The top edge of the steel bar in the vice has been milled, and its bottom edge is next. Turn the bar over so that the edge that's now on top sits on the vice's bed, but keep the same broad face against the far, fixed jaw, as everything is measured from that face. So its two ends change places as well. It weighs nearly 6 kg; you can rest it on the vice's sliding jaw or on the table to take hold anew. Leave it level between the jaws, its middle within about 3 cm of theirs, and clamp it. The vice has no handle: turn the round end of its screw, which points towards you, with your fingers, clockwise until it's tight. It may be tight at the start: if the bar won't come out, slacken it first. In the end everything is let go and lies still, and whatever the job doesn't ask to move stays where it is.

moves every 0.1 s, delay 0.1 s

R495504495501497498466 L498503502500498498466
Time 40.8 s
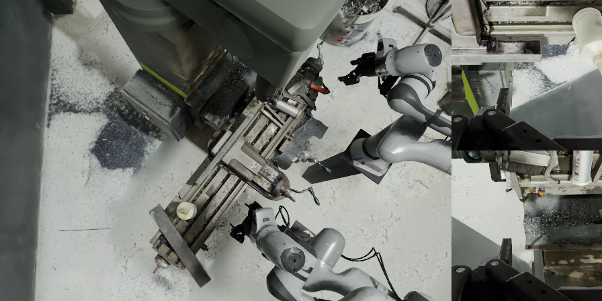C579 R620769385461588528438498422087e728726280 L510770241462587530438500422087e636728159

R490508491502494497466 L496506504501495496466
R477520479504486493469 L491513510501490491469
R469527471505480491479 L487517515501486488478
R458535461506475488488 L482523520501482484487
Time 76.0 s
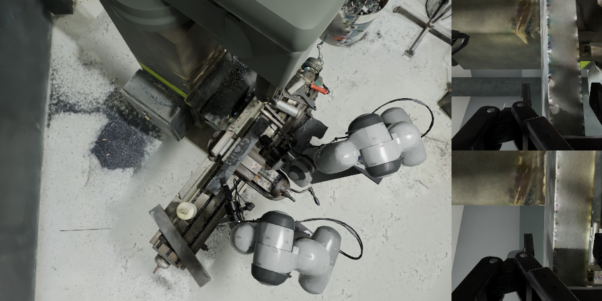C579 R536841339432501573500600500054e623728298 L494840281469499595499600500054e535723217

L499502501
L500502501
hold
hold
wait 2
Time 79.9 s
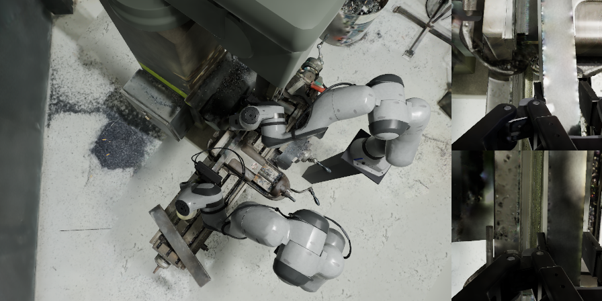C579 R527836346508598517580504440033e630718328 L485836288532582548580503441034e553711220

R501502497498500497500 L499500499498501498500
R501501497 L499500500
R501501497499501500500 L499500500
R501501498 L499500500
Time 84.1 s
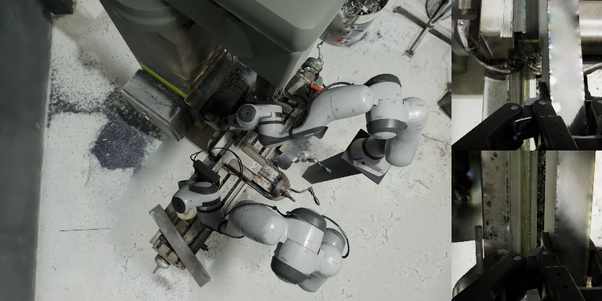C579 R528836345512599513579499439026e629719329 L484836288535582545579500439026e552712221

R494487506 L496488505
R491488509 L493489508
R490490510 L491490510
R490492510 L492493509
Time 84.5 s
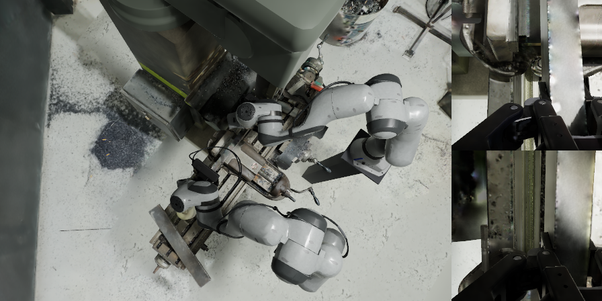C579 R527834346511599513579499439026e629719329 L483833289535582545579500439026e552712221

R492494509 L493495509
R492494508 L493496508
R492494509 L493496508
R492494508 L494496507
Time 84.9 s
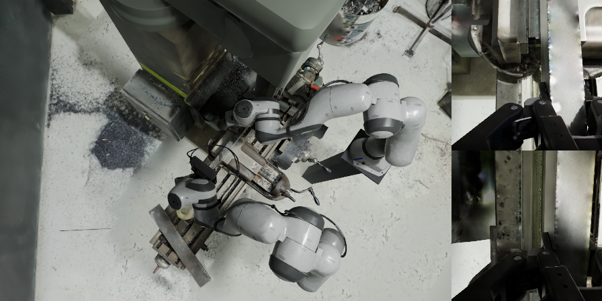C579 R525833348511599513579499439026e628721330 L481833292535582545579500439026e550713222

R494494507 L495495506
R494494506 L495495506
R495494506 L496496505
R496495505 L497496504
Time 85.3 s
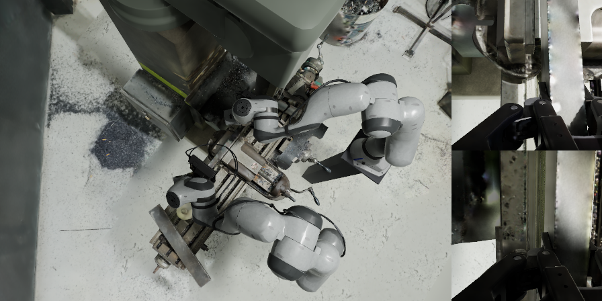C579 R523833349511599513579499439026e627722331 L479833293535582545579500439026e549714222

R497495504 L498496503
R497494504 L498496503
R497494504 L498496503
R497494504 L498496503
R497494504 L498496503
R497494504 L498495503
R497494504 L498495503
R497494504 L498496503
R497494504 L498496503
R497494504 L498495503
R497494504 L498496503
R497495504 L499496503
R497495504 L499497503
R497496504 L499499503
R497498503 L499500503
R497499504 L499502503
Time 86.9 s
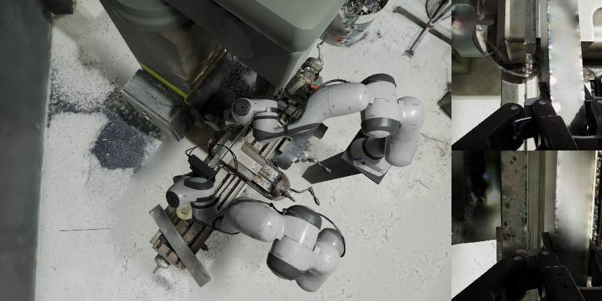C579 R523834350512598513579498439026e626722331 L479833293535582545579500439026e549714223

R497500504 L498502503
R496500504 L498502503
R496500504 L497502504
R496499505 L497501504
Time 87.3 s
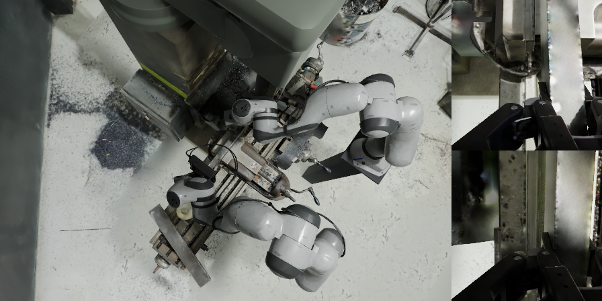C579 R523836349512599512579498439026e626723331 L480836293535582545579499439026e548715223

R496498505 L497500504
R495497505 L497499504
R495497505 L496499504
R495497505 L496499505
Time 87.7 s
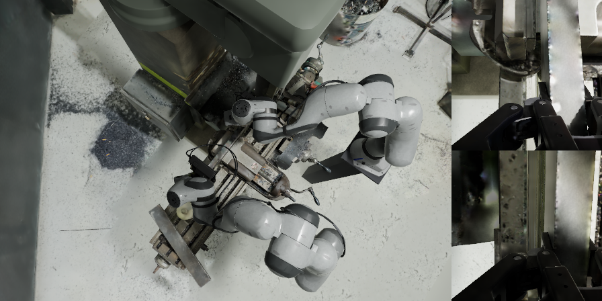C579 R523838350512599512579498439026e625723331 L479837293535582545579499439026e548715224

R495497505 L497499505
R496495505 L497497504
R496495505 L497497504
R496494504 L497496504
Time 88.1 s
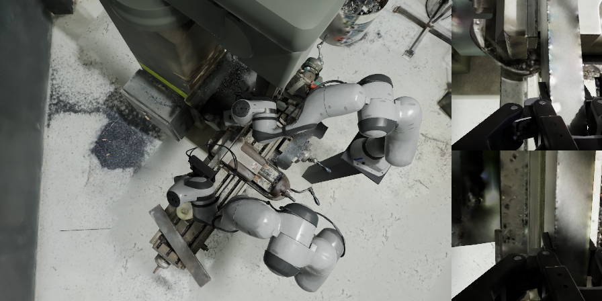C579 R523838350512599512579498439026e625724331 L479838293535582545579500439026e547716224

R496494504 L497496503
R496495504 L498496503
R496495504 L498496503
R496495504 L498496503
R496495504 L498496503
R496495504 L498496503
R496495504 L498496503
R496495504 L498496503
R496495504 L498496503
R496495504 L498496503
R496495504 L498496503
R496495504 L498496503
R496495504 L498497503
R496496504 L498497503
R497497504 L498499503
R496498504 L498500504
R497498504 L498501504
R496498505 L498501504
R496498504 L498500503
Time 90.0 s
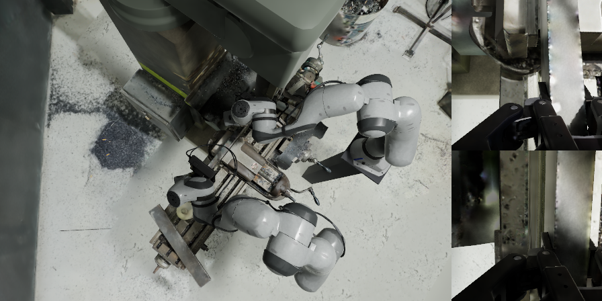C579 R523840350512599512579498439026e624724331 L479839293535582545579499439026e546716225

R496498504 L498501503
R496498504 L498501503
R497498504 L498501503
R497499504 L498502503
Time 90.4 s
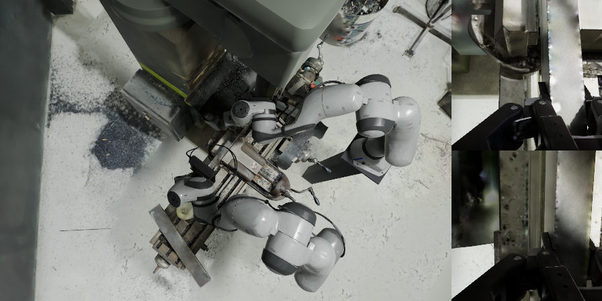C579 R523841350512599512579498439026e624725332 L479841293535582545579500439026e546717225

R497499504 L498503503
R496500504 L498504503
R496500504 L498504503
R496500504 L497503503
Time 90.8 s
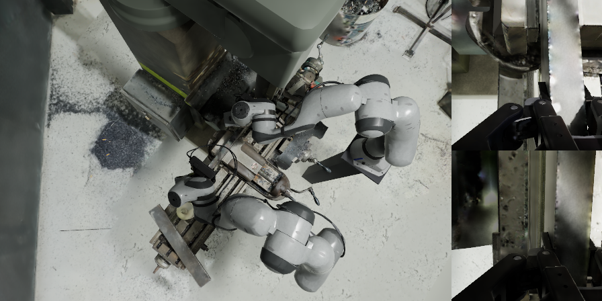C579 R523843350512599512579498439026e623726332 L479843293535582545579500439026e545718226

R496500504 L497502503
R496500504 L497502504
R496500504 L497502504
R497500504 L498502504
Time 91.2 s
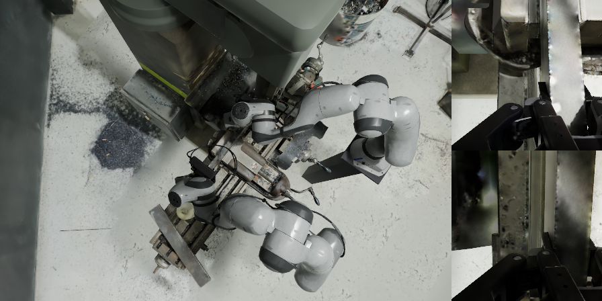C579 R523845350512599512579498439026e622726332 L479845293535582545579500438026e544719226

R497502504 L498503503
R497503504 L498503503
R497503504 L498503503
R497503504 L498503503
R497502504 L498503503
R497502503 L498503503
R498502502 L499503502
R499502501 L499503501
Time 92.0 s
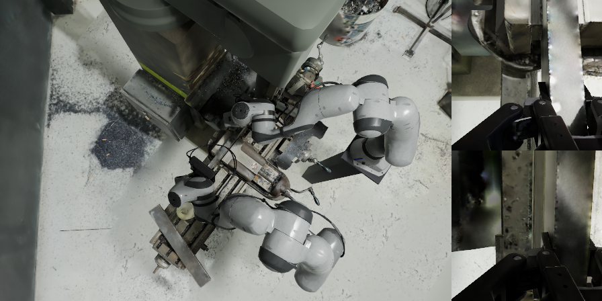C579 R522845351511599513579499439026e622727332 L479845294535582546579501439026e544719226

R499502501 L499503501
R499502501 L499503501
R499502501 L499503501
R499502501 L499503501
R499502501 L499503501
R499502501 L499503501
R499502501 L499503501
R499502501 L499503501
R499502501501500500528 L499503501499499500528
R499502501501500500528 L499503501499499500528
R499502501500500500528 L499503501499500500528
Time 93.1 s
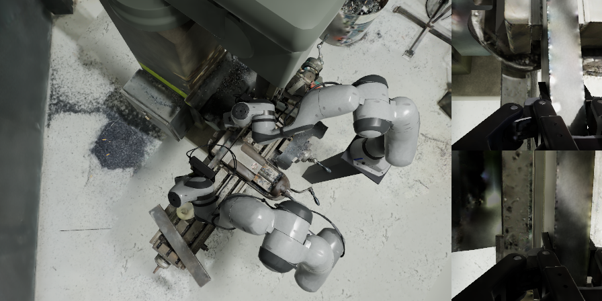C579 R522845351511598514579500439029e622727332 L478845294535582546579501439029e544719226

R502505499499500499521 L501505498499501500521
R504507497499500499512 L503506495499500500512
R502504497 L501502496
L501500498
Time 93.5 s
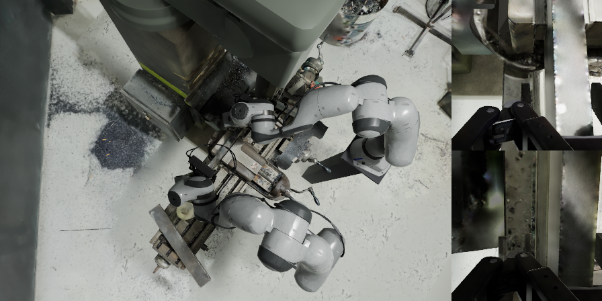C579 R522846351511598514579500439054e622727332 L478846294535582546579500439054e543719227

hold
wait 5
R500499500
R500498500
R499490499 L498495497
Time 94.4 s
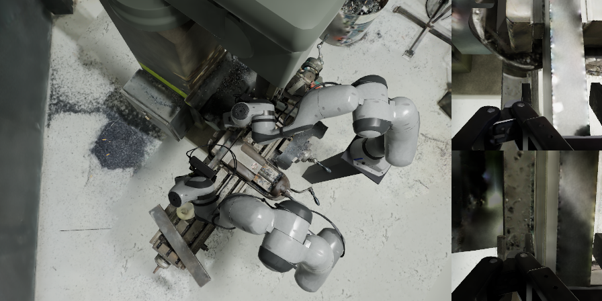C579 R522846351511598514579500439054e622727332 L478846294534582546579500439053e544719226

R498483497 L496490495
R503474492 L493481490
R507471488501500501500 L492476487
R523475478503499504500 L492477487
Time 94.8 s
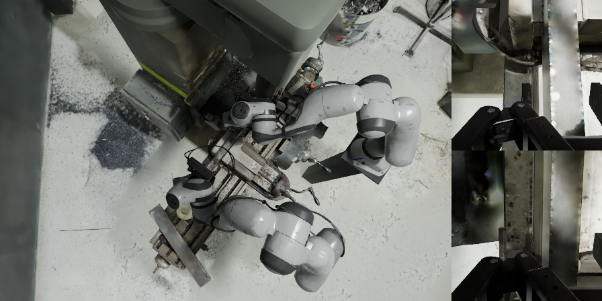C579 R522838349510598514579501439054e626723330 L476841291534582546579501439053e545717225

R535480470505500506500 L493479489
R549488462506500508500 L495487493
R553490460507500509500 L497491495
R555493459507498510500 L499497498
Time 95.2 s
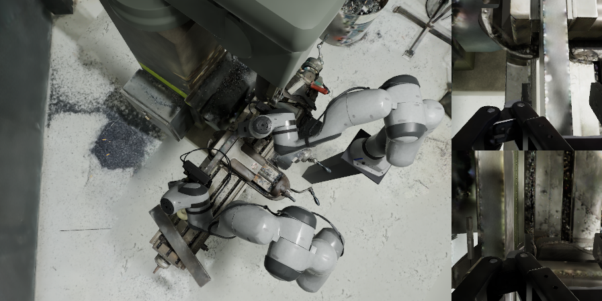C579 R537830335502598521579512439054e642710323 L474833287534582546579501439053e546715222

R553493457508496510500
R546495453511488511500
R541498449514480512500
R536503444519474513500
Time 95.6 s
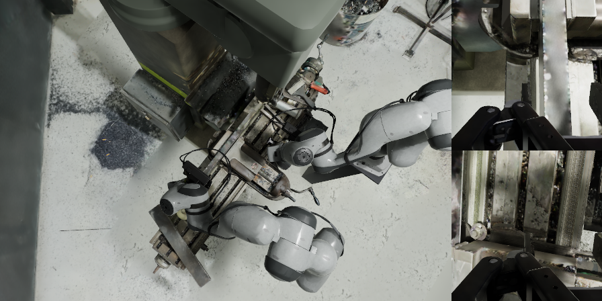C579 R558827315483593533583531454054e664701315 L473833287534582546579501439053e546715222

R532505443522470513500
R527504440527470512500
R527504441529472511500
R524504441533474509500
